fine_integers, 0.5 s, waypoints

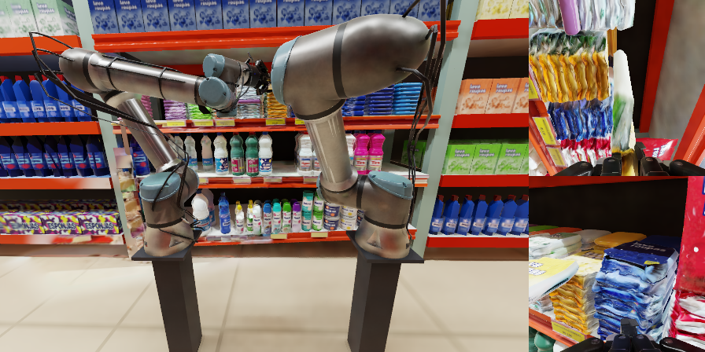R 428 -218 152, 83 45 -34, 47 -88 0, 0. L 355 5 150, 80 -60 3, -4 0 100, 14. Camera -564 2 -49, 97 4 -25, 4 -100 -2
42763,-21819,15178,-22925,-5771,-16084,36,35501,520,15021,14307,6911,7501,1443

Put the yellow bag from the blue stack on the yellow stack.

42750,-21815,15191,-22929,-5769,-16087,48,45473,542,14926,14277,6942,7486,4
